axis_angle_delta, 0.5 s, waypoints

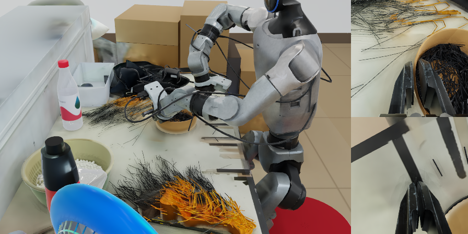R 146 -181 18, -26 16 -95, 52 85 0, 1. L 334 -114 40, 24 -75 -62, -90 -41 15, 6. Camera 367 914 612, -8 -87 -49, -100 9 0

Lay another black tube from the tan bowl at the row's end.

right position: -0.6 -0.1 -0.4; rotation: -0.19 0.96 0.18 0.9; gripper: 1.4
left position: 0.0 0.0 0.0; gripper: 0.4
